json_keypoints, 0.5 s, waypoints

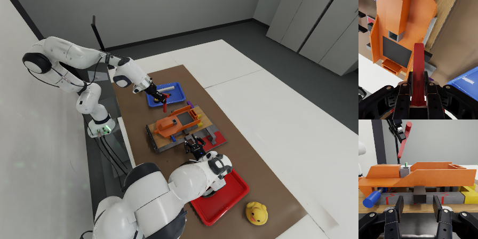R 513 -109 123, -2 100 0, 100 2 0, 51. L 446 140 252, 48 -21 -85, -30 87 -39, 20. Camera 245 -528 951, 26 55 -79, 90 -43 0
{"right": {"points": [516.2, -228.7, 123.0, 478.0, -109.5, 123.1, 548.6, -107.9, 122.8]}, "left": {"points": [387.7, 166.1, 353.5, 439.8, 157.8, 243.9, 451.8, 122.9, 259.6]}}

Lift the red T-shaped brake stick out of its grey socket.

{"right": {"points": [516.1, -229.0, 122.1, 478.5, -109.8, 122.4, 548.2, -108.3, 122.1]}, "left": {"points": [366.5, 296.8, 294.7, 378.9, 245.5, 186.4, 392.5, 233.8, 195.4]}}
